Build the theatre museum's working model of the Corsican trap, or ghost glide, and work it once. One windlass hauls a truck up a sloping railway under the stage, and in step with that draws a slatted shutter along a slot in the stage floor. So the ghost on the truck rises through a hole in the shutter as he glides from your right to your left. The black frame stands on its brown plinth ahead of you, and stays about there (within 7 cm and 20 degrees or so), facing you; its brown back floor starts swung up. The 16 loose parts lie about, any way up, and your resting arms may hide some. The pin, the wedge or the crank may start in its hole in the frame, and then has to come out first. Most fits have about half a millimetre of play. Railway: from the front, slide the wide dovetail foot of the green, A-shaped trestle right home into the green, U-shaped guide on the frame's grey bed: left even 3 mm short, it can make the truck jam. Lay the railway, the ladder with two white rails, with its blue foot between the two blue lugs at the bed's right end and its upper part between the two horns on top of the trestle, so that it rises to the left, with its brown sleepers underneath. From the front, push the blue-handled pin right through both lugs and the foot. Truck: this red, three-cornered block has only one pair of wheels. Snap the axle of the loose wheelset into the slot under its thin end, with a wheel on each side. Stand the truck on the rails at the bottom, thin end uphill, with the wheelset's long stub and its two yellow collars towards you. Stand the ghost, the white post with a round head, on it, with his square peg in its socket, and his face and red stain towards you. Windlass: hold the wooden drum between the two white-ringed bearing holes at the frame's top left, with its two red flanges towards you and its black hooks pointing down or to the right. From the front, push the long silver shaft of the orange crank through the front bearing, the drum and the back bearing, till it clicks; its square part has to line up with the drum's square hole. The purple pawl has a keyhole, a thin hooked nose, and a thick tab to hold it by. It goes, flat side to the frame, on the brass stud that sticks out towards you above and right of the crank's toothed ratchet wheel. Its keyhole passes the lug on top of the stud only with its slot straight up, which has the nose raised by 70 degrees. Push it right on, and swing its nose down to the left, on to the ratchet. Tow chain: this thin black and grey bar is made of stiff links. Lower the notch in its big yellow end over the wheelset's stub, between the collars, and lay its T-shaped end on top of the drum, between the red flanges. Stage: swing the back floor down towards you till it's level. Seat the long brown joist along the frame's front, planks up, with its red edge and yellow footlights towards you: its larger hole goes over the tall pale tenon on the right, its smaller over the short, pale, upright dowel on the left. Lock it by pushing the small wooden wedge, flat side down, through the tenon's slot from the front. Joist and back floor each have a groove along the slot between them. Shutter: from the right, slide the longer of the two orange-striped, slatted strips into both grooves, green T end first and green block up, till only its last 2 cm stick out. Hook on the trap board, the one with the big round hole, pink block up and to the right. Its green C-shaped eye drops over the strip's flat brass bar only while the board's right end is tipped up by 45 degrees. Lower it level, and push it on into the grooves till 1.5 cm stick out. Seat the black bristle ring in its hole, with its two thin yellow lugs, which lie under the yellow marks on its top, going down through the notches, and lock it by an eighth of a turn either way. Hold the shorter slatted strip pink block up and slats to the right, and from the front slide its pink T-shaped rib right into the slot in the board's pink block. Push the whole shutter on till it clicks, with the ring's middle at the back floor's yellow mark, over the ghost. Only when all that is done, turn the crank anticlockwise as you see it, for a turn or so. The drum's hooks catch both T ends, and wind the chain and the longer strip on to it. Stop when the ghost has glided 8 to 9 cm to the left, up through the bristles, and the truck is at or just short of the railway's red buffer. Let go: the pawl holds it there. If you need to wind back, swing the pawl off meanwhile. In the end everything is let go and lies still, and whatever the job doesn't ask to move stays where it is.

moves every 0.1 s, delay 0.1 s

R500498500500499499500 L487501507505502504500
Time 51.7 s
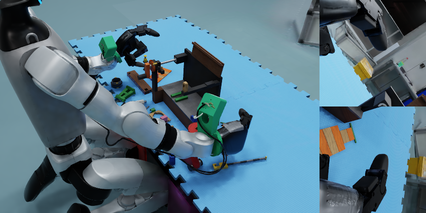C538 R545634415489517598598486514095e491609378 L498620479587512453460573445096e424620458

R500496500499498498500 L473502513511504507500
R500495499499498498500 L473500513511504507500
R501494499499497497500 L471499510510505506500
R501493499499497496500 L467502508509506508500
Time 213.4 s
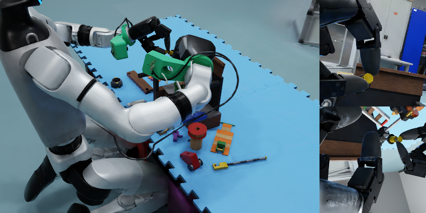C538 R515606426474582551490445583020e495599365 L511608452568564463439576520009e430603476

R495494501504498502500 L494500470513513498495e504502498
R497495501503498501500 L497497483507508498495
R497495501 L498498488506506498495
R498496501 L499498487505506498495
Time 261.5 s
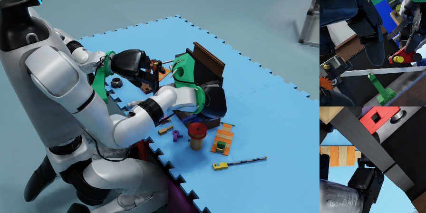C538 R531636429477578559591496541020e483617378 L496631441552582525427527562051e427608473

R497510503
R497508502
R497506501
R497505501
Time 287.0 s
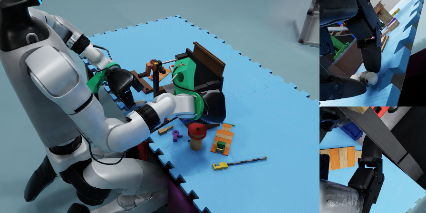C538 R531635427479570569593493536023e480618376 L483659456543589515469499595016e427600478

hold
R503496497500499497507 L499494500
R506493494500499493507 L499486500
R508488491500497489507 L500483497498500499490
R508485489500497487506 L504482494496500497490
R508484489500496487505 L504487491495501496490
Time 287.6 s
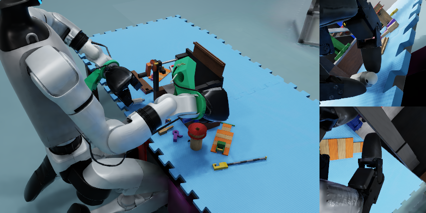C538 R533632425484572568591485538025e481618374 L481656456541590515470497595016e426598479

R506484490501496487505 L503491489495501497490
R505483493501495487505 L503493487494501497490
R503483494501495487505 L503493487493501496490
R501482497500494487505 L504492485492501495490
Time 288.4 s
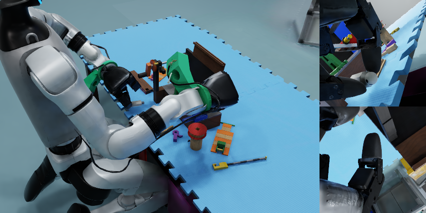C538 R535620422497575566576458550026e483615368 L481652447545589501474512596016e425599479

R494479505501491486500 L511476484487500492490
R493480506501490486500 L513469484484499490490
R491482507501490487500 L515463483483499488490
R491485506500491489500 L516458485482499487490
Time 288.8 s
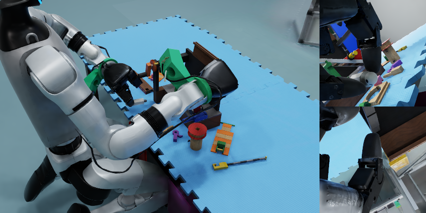C538 R533613423502574567562447558026e484614367 L484644442552584488476528593016e425599479

R491487506500492490500 L516455487481499486490
R493490504500494492500 L512463491485499488490
R493491504500494492500 L511461493485500488490
R492491504500493492500 L509458493485500487490
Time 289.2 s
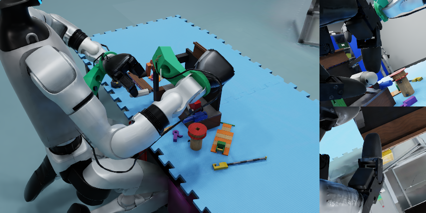C538 R531610425503574567551441563026e485613366 L488633438561574474480546586016e425599479

R493492503500494493500 L508463495486500488490
R490492504500493492500 L507460496486500487490
R487490505500491490500 L506457497485499486490
R489492504500492491500 L505463498488499488490
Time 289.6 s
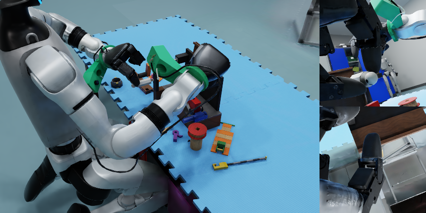C538 R527607427504574567539437567026e486612365 L489621436569562463487561578016e425598479

R485491505500490489500 L504466499489499489490
R480491506500487487500 L503467501489500489490
R474489507500484485500 L502467502489500489490
R472490507500483484500 L501471502491500490490e496503499
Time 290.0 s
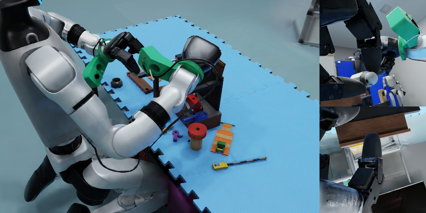C538 R521604430505574567519434572026e486611364 L490612436575550457494570571016e424598480

R470492505500482485500 L501480501494499493490e497503499
R470493504499482485500 L501486501496499495490
R470495502499482486500 L501490501498500496490
R472496501500483487500 L501492501499500497490
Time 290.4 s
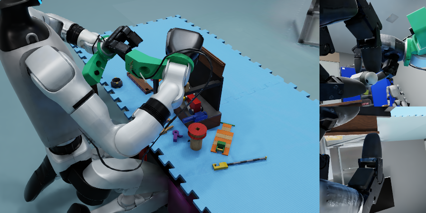C538 R512601432505574567493434574026e487610364 L490609436577546455496573568016e423598479

R481498500500488491500 L502492501499500497490
R484499499500490493500 L502493502499499497490
R486499499500492494500 L501494501498499497490
R488499498500493495500 L501496501
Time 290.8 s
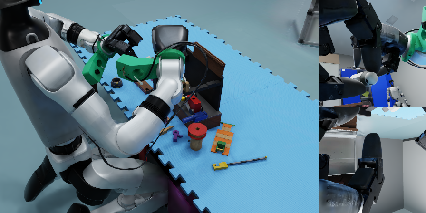C538 R504600432503575566471437572026e488608363 L490607436578544455498574568016e423598480

R490499498500494496500
R493500498500495497500
R493500499500495497500
R495500499501496498500
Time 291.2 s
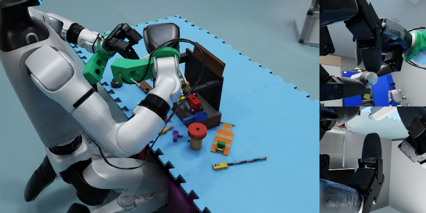C538 R500600432502575566462439570026e489608363 L490607436578542455498574567016e423598479

R496500498501496498500
R495500498500496498500
R496500498500497499500
R499500498
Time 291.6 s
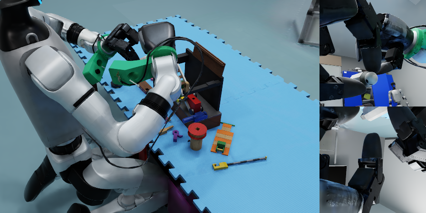C538 R498600432501575566456441568026e489607363 L490607436578542455498575567016e423598479

R501500498
R502500499
R503500499
R503500499
R503500499
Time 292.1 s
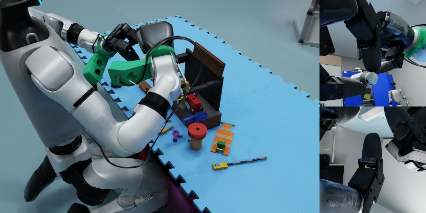C538 R497600432501575566455441567026e489607363 L490607436578542455498575567016e423598479

R502499499
hold
hold
hold
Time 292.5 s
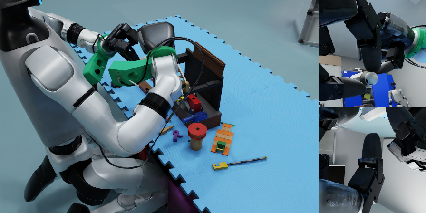C538 R498600431501575566456441567026e489607363 L490607436578542455498575567016e423598479

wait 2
R501505505499500499500
R503508509
R502509509
R501509508
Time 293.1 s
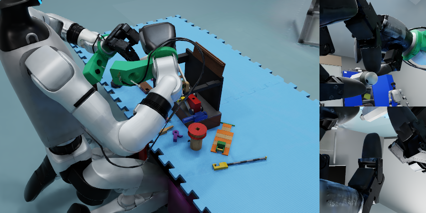C538 R499602433500575566457440567026e489608364 L490607436578542455498575567016e423598479

R500508507
R499508507
R499507507
R499507507
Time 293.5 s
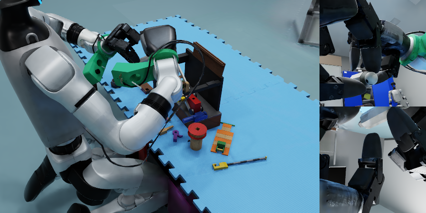C538 R499604435500575566457440568026e489609366 L490607436578542455498575567016e423598479

R499506506
R499505505499500498494
R499503504499500498494
R499502504
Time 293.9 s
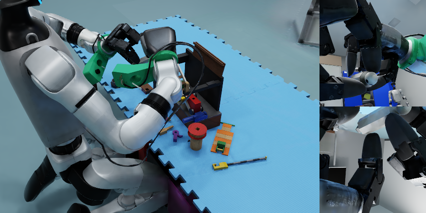C538 R499606436501575566457441568026e489609367 L490607436578542455498575567016e423598479

R499502504
R499502503499500499476
R499501502499500499476
R500501502499500499485
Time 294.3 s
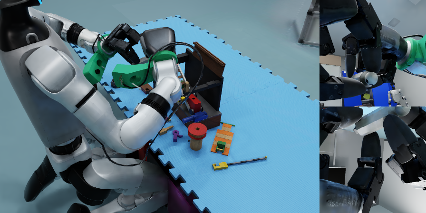C538 R499606437501575566456441568017e489609367 L490607436578542454499575566016e423598479

R500501501499500499488
R500501501499500499488
R500501501499500499488
hold
hold
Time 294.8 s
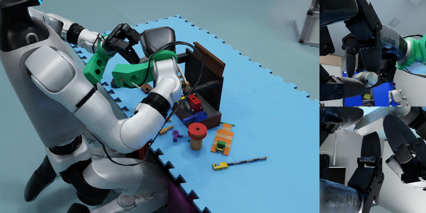C538 R499606437501575566456441568017e489609367 L490607436578542455498575567016e423598479

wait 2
L500500499501501501514
L500500499501501500513
L500500499500500500510
L499500499500500500506
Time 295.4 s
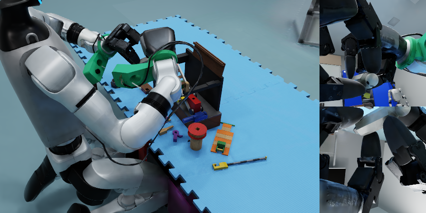C538 R499606437502576564456443569017e489609368 L490607436578543455498574567018e423598480

R499498500 L499500499500500500505
L499500499500501500505
hold
hold
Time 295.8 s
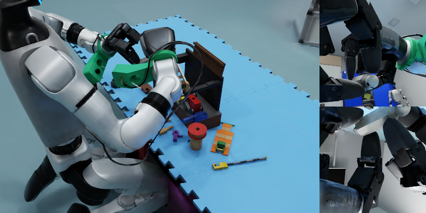C538 R499606437502576565456443569017e489609368 L490607436578543455498574567019e423598480

hold
hold
L498494502502499499511
L495488504504499497511
R508499498501503504490 L495489504503499497510
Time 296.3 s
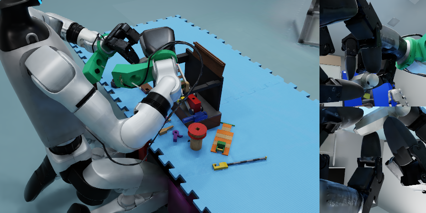C538 R499606437502576565456442569017e489609367 L489606437579543456499573568023e423598480

R515499495502505507490 L498493502501499498507
R522499493503508509490 L509495498503498497506
R522499492503508509490 L516495496504496497506
R519499493503507508490 L519496496505495496505
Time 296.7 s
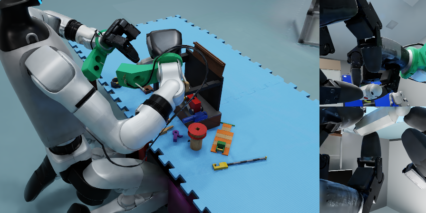C538 R504606435500574567466437569017e489609367 L491603436581541458501571570025e423597480

R516498494503506506490 L517497499505494497505
R514499495503505505490 L514498500504495498505
R512499495502504504490 L511498501503496499505
R510499495501504504490 L509498501502497499505
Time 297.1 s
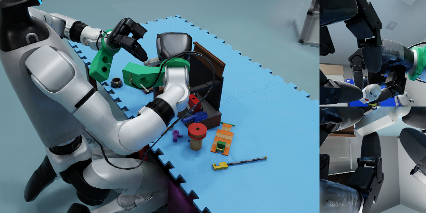C538 R508605434499571570475432569017e489609366 L496602435584540463499568573025e427598479

R509499495501503503490 L506499501502498499505
R509499496501503503490 L503499501501498499505
R510500496501503503490 L501500501501499500505
R508499497502503502490 L501500500501499500505
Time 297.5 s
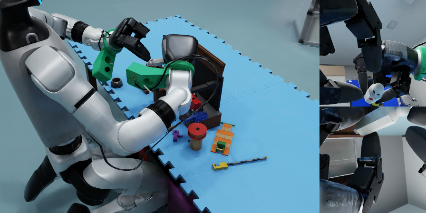C538 R511605433499571571480430569017e489609365 L497602435585540465498568574026e428598479

R505499498
R502499499
hold
hold
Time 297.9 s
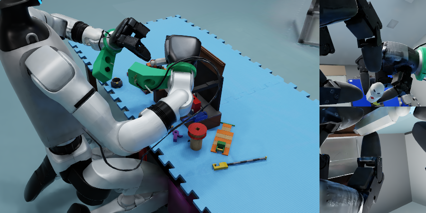C538 R512605432499569572482429568017e489609365 L497602435585541466498567574026e428598479

L506502498
L511503497
L511504498500500500500
L509505500
L508505499
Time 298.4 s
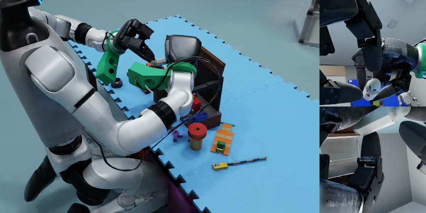C538 R512605432499569572482429568017e489609365 L501603434585540466498567574026e431599478

L507504498
L507504498
L507504498
L506503498
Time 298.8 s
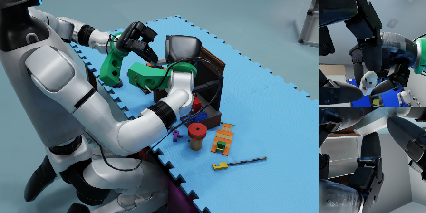C538 R512605432499569572482429568017e489609365 L503604433585540466498567574026e433600476

L504502499500501499494
L503501500500501499494
L502501499
L502501499
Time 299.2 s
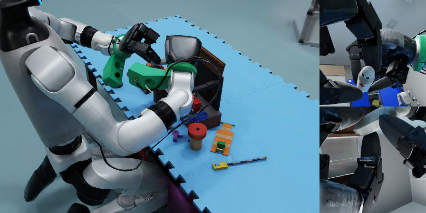C538 R512605432499569572482429568017e489609365 L504605433585540465498567574025e435601476

L501500499500500500476
L501499500500500500476
L501500501500500500485
L501500501500499500486
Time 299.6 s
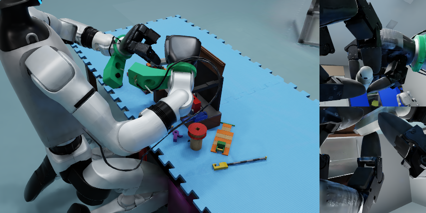C538 R512605432499570572482429568017e489609365 L505605432585540465499567574017e435601475

L501500501500499500486
L501500501500499500486
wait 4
R500500500500500500514
R500500500500500500513
R500500500500500500510
R500500500500500500506
R500500500499500500505
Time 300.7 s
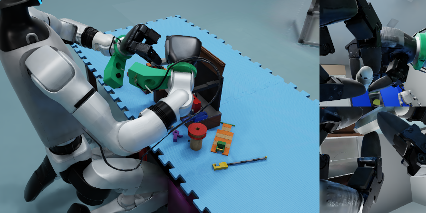C538 R512605432500569572482429568018e489609365 L505605433585540466498567574017e435601475

R500500500499500500505
R500500500500500500505
R499500500500499500505
R499500500500499500505
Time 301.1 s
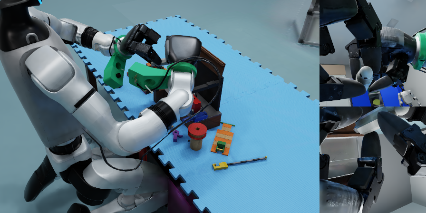C538 R512605432499570572482429568019e489609365 L505605432585540466498567574017e435601475

hold
hold
hold
R504493489500502501535
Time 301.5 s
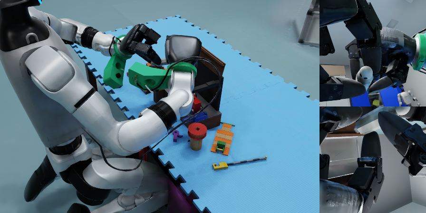C538 R512605432499570572482429568019e489608364 L505605432585540466498567574017e435601475

R508485478501504502535
R516492474502510506529 L509496503495495502490
R521503478504514509518 L518493507489490503490
R524517481502516511512 L525492511484485506490
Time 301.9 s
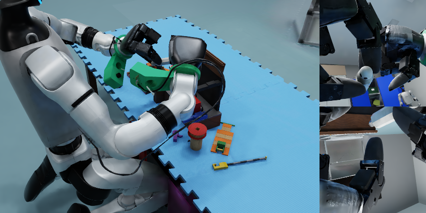C538 R516604425501569572492428569046e487608360 L507604432586539467495571571017e436602474

R524522480501517510509 L526493514483484507490
R522527479499517510507 L524495514483485508490
R520531478498518509506 L522497513484486508490
R515524483498514507505 L516499510488489506490
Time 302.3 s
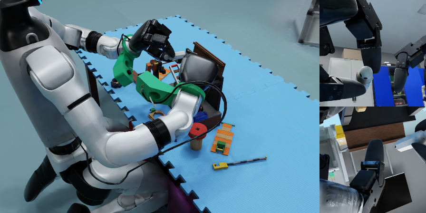C538 R522611419505570572512428569050e483610357 L515602436588540473480580556017e439604471

R511525486498512506500 L516500509488489507490
R509528487497512507500 L517502509486489509490
R505537488496512508500 L519504510484488512490
R503540490495512508500 L518505509484488512490
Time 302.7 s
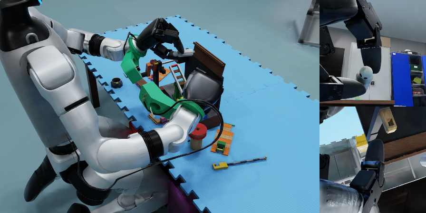C538 R525622413509572568531433567051e479613356 L521602439586546479464586537017e442606467

R498542495495511507500 L516507507484489513490
R494543498494509507500 L515507507485489512490
R492538501494507506500 L512507504487492512490
R493532502494505505500 L511507502488493511490
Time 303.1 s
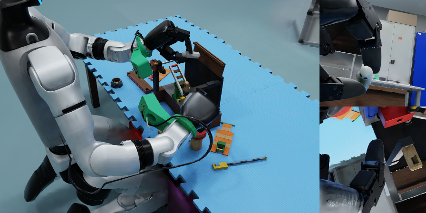C538 R524635412510576564545439565051e475616357 L527605442582555482447584515017e445608463

R495521502496503503500 L509508499489494511490
R496512500497501501500 L509509499489494511490
R497506499 L507508497490495511490
R497505499 L506509497490496511490
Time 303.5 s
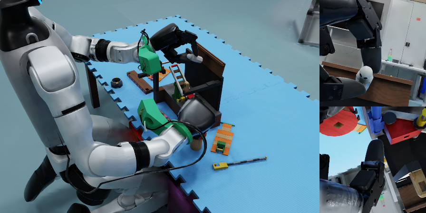C538 R523639413510578562548442565051e474617358 L530608443575563480436577499017e448608459

R497504500 L505509495490497511490
R497504500 L504508494491497510490
R498503500 L504508493491497511490
R498501500 L503509492491498511490
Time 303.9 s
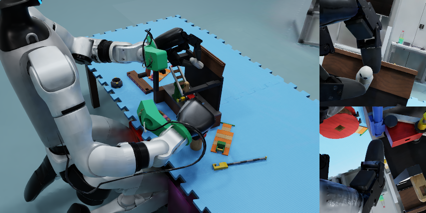C538 R523640413510579561548442566051e473617358 L531612443568569476427567486017e450607457

L502511491490498512490
L501512489489498513490
L501511488490498513490
L500510488490498513490
